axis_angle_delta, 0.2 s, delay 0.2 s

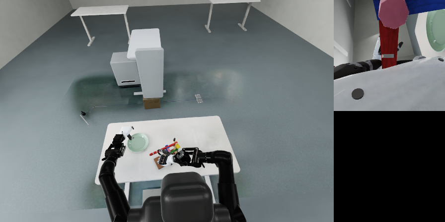R 425 96 225, 77 64 -4, -13 9 -99, 18, tips -26 118 185, -32 163 205, -38 125 157, -59 130 148, -79 136 140. L 618 312 185, 21 -37 -91, 98 3 21, 70, tips 9 99 196, 8 200 199, 23 127 151, 45 133 146, 66 138 140. Camera -45 34 1238, 65 -2 -76, -5 -100 -2

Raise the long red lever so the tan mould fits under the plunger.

right position: -0.1 0.1 -0.6; rotation: -0.95 -0.31 0.02 2.0; gripper: 0.0; thumb: 0.0 0.0 0.0; index: 0.0 0.0 0.0; little: 0.0 0.0 0.0
left position: 0.0 0.0 0.0; gripper: 7.5; thumb: 0.0 0.0 0.0; index: 0.0 0.0 0.0
